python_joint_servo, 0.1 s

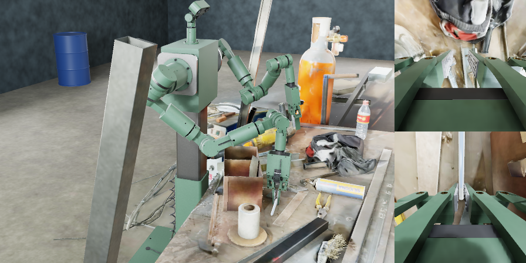R joints 138 -104 65 61 10 -110 -60, 522 -266 16, 0 0 -100, -100 0 0, 8. L joints -131 -106 134 -93 -9 129 -78, 536 220 191, 18 9 -98, 47 -88 0, 32. Torso joints 355. Base. Camera 716 -1846 892, -31 89 -34, 95 33 0
right.servo_j([2.406, -1.823, 1.131, 1.064, 0.172, -1.915, -1.039])
right.gripper.move(0.008)
left.servo_j([-2.279, -1.845, 2.343, -1.630, -0.151, 2.254, -1.359])
left.gripper.move(0.032)
torso.move(0.355)
base.move(0.000, 0.000, 0.000)

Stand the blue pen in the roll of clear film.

right.servo_j([2.415, -1.826, 1.133, 1.064, 0.175, -1.929, -1.039])
right.gripper.move(0.006)
